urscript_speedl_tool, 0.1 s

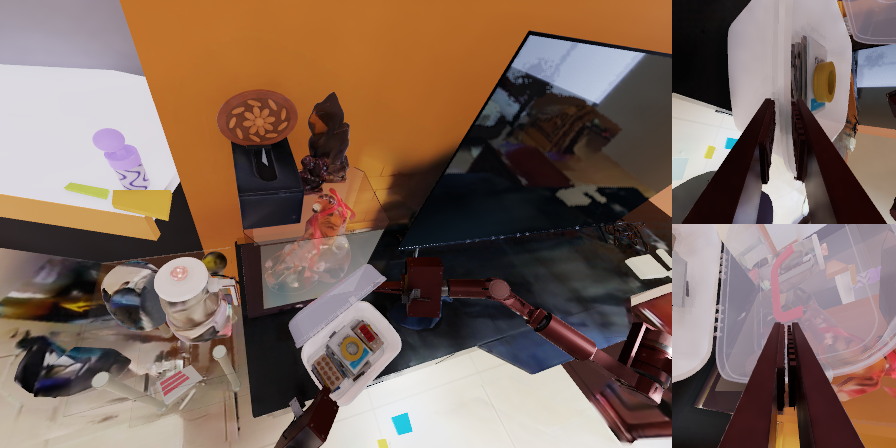R 232 648 343, -94 33 10, -26 -86 43, 1. L 107 770 109, 43 57 71, 45 -81 38, 10. Camera 865, 14 76 64, 98 -18 0

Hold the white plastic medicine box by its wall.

speedl(in_tool([-0.037, 0.042, 0.050, 0.01, -0.10, -0.05]), a=5) # right
rq_move(248) # right
speedl(in_tool([0.000, 0.000, 0.000, 0.00, 0.00, 0.00]), a=5) # left
rq_move(246) # left
